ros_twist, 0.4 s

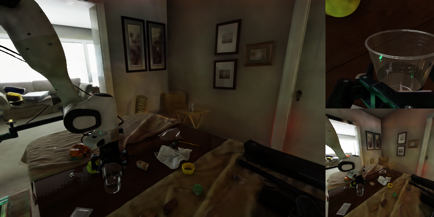R 412 113 46, 0 1 -100, 91 -42 0, 82. Camera 203 -467 487, 63 73 -26, 76 -65 -2

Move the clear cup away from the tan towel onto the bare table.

twist: {linear: {x: 0.010, y: 0.022, z: 0.000}, angular: {x: 0.00, y: 0.00, z: 0.00}}
gripper: {position: 0.083}
